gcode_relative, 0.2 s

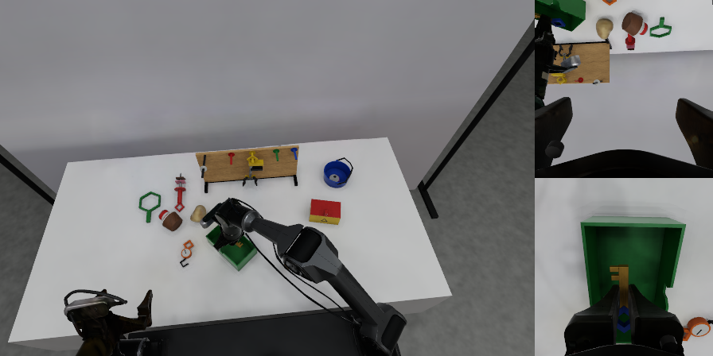R 327 70 72, 6 5 -100, -69 72 0, 8. L 110 295 303, 86 -8 -50, 9 100 1, 99. Camera -89 -33 1042, 56 -3 -83, -8 -100 -2

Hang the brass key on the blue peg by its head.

T1 G91 G1 X0.5 Y0.6 Z-0.1 A0.0 B0.0 C0.0 S0.0
